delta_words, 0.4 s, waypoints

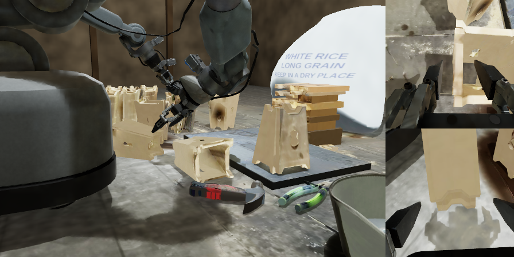R -96 205 963, -65 68 34, 46 0 89, 97. L -71 136 1397, 57 81 16, 35 -7 -93, 43. Camera 298, 0 21 98, 100 0 0

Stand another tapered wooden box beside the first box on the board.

R right 0 tipaway 0 open 1 L right 20 down 31 away 4 tipaway 0 close 5
